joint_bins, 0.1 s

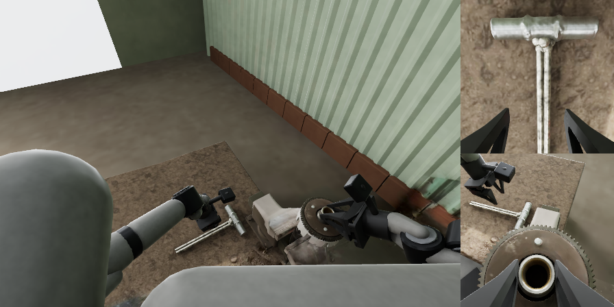R joints 0 104 -48 -139 40 -14 1, 343 -183 304, 56 59 -58, 72 -69 -1, 33. L joints -7 33 -41 -96 -14 47 -36, 441 121 89, 15 -24 -96, -89 -46 -3, 50. Torso joints 480. Base. Camera 66 55 806, 69 0 -72, -1 -100 -1

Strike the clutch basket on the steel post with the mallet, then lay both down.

128 128 128 128 128 128 128 0 128 127 128 130 127 127 128 144 128 128 128 128
